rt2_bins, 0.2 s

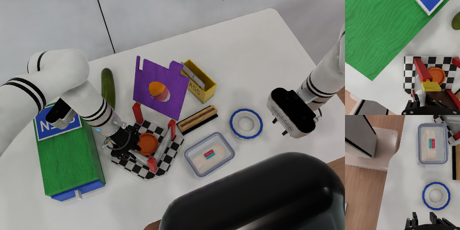R 238 -300 134, 0 0 -100, 98 18 0, 33. L 322 77 100, -24 -21 -95, 66 -75 0, 21. Camera 99 56 767, 38 -15 -91, -36 -93 0

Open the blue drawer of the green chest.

0 128 128 128 128 128 128 117 126 130 144 124 127 136 166
